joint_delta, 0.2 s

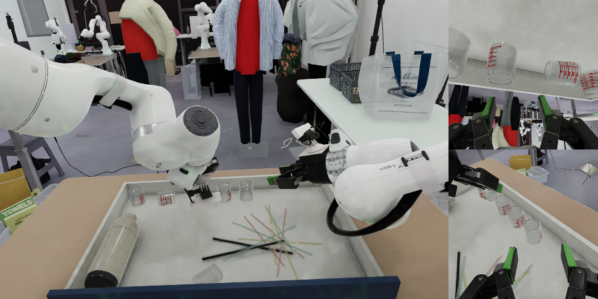R joints -59 52 73 -139 -22 199 -41, 608 -159 116, 56 71 -43, 79 -62 0, 56. L joints -21 23 -12 -106 61 139 81, 650 87 92, 61 21 -76, -37 93 -4, 55. Camera -97 -48 556, 89 4 -45, 1 -100 -7

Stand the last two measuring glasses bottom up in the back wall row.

R503501499503500502500499 L487524496548444421468500
